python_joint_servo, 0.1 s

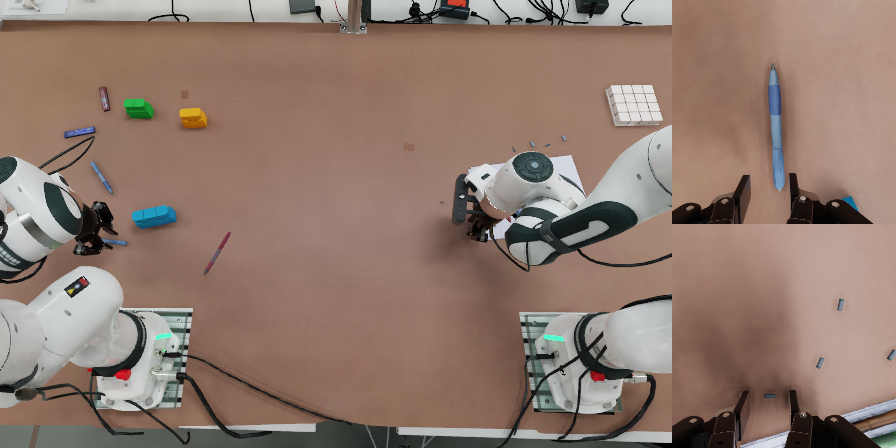R joints 5 11 24 -160 -23 169 -28, 300 -315 12, -1 1 -100, 98 -19 -1, 37. L joints 49 -11 -31 -174 -20 159 -43, 250 633 48, -6 -3 -100, 99 -16 -5, 36. Camera -38 56 1038, 32 0 -95, 0 -100 0
right.servo_j([0.084, 0.184, 0.423, -2.787, -0.409, 2.946, -0.487])
right.gripper.move(0.037)
left.servo_j([0.856, -0.200, -0.542, -3.044, -0.355, 2.778, -0.758])
left.gripper.move(0.036)

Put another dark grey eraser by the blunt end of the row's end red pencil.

right.servo_j([0.087, 0.184, 0.419, -2.788, -0.418, 2.947, -0.479])
right.gripper.move(0.038)
left.servo_j([0.855, -0.202, -0.541, -3.044, -0.357, 2.776, -0.756])
